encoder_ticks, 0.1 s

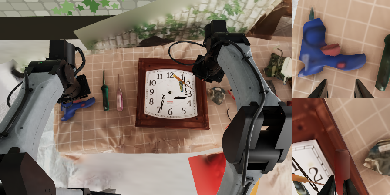R joints 6 127 111 -65 4 26, 468 -164 82, 17 -6 -98, -36 -93 -1, 11. L joints 10 95 73 -54 -8 -15, 341 283 107, 20 18 -96, 45 -89 -7, 31. Camera 101 16 702, 39 4 -92, 10 -99 0
2112,3490,3307,1313,2098,2349,11,2160,3134,2875,1436,1956,1874,31

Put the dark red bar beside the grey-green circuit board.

2059,3544,3398,1278,2085,2273,0,2234,3070,2847,1385,1955,1863,32
